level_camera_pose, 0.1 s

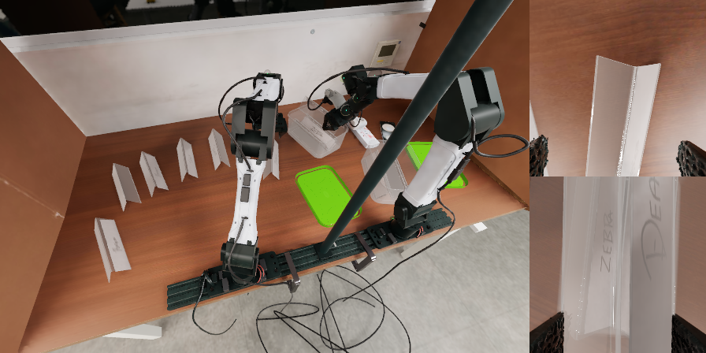R 257 540 679, -29 87 39, 80 -1 60, 58. L 19 580 656, 1 99 17, 100 -3 9, 76. Camera 667, 0 79 61, 100 0 0
R564635420471587539580499560058 L505645414501599517600497509076

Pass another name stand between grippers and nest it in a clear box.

R567635423471587539581501558054 L506650416499599515600500503076
